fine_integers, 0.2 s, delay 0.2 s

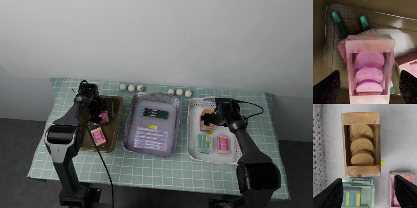R 368 -253 126, 17 1 -98, 3 -100 -1, 61. L 385 310 69, -2 1 -100, -98 -18 2, 71. Camera -30 0 980, 49 2 -87, 8 -100 2
36752,-25272,12600,-31209,-386,-2734,6112,38521,31050,6900,24114,-20027,-280,7137

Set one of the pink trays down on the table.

24578,-27619,15818,-29280,-984,-10466,6237,38708,30749,6047,24177,-20108,-118,7220
